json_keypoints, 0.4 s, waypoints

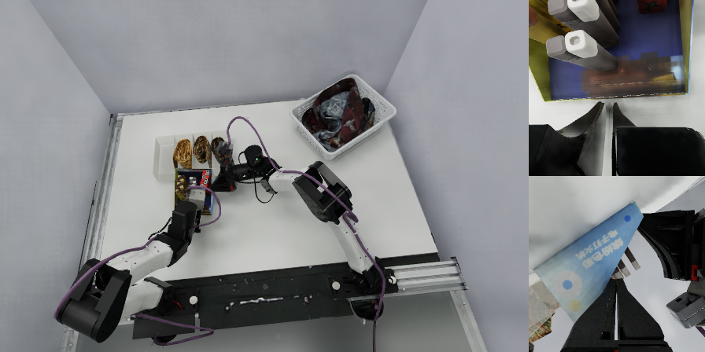R 349 149 78, -1 99 -16, -83 8 54, 0. L 275 230 21, 79 -2 -61, -18 -96 -20, 8. Camera -128 -1 987, 48 -3 -87, -9 -100 -2
{"right": {"points": [349.9, 30.7, 97.3, 357.4, 148.3, 72.8, 340.7, 150.0, 83.7]}, "left": {"points": [180.3, 232.3, 94.2, 272.7, 216.6, 18.0, 277.7, 243.1, 23.6]}}

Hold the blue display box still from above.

{"right": {"points": [350.7, 32.4, 106.6, 357.6, 150.9, 85.9, 340.6, 152.0, 96.4]}, "left": {"points": [188.0, 230.7, 101.9, 284.7, 213.8, 31.6, 289.2, 239.9, 36.6]}}
